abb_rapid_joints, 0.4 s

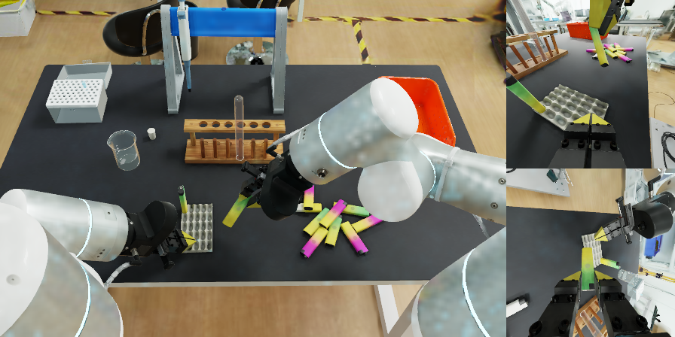R joints -72 70 -32 117 -102 47 -31, 595 17 111, 16 56 -81, 16 80 58, 20. L joints 80 76 68 117 61 96 -11, 550 138 20, 31 -64 -71, -90 -43 -1, 0. Camera 66 24 859, 63 -2 -78, -2 -100 1
T_ROB_R: MoveAbsJ [-71.9,69.8,-32.5,116.6,-101.5,47.2,-31.1], vmax, fine, tool0;
T_ROB_R: g_MoveTo 20.4;
T_ROB_L: MoveAbsJ [79.8,76.0,68.1,116.8,60.7,95.9,-11.2], vmax, fine, tool0;
T_ROB_L: g_MoveTo 0.0;

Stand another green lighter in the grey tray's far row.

T_ROB_R: MoveAbsJ [-69.0,65.5,-35.3,112.2,-97.1,48.1,-55.8], vmax, fine, tool0;
T_ROB_R: g_MoveTo 9.0;
